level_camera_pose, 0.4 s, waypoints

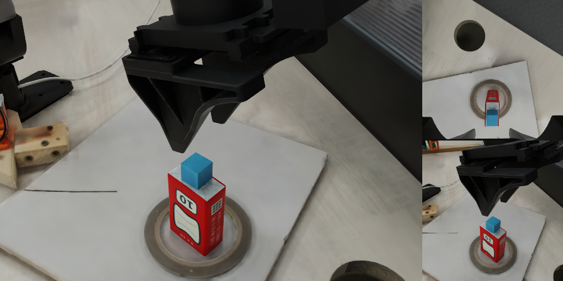R -8 210 273, 20 96 -18, -64 -1 -77, 47. Camera 358, 1 64 77, 100 -1 0
R498552318520596482436499423047

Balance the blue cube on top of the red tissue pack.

R498551318520596482435499424046
